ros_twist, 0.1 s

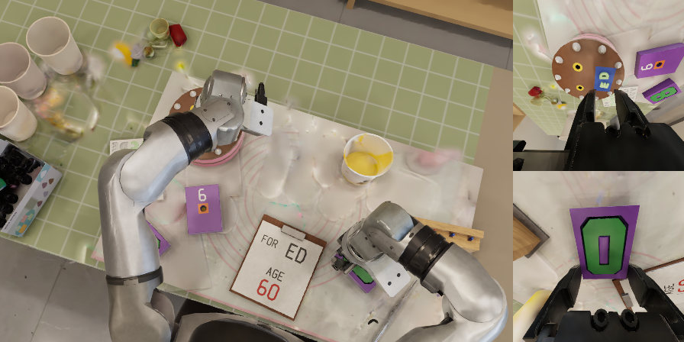R 217 -119 18, 0 0 -100, -86 50 0, 60. L 328 179 105, -6 23 -97, -98 -18 1, 25. Camera 78 9 924, 24 8 -97, 31 -95 0

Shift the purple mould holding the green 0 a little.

right_twist: {linear: {x: 0.000, y: 0.000, z: 0.000}, angular: {x: 0.00, y: 0.00, z: 0.00}}
right_gripper: {position: 0.026}
left_twist: {linear: {x: 0.000, y: 0.000, z: 0.000}, angular: {x: 0.00, y: 0.00, z: 0.00}}
left_gripper: {position: 0.025}
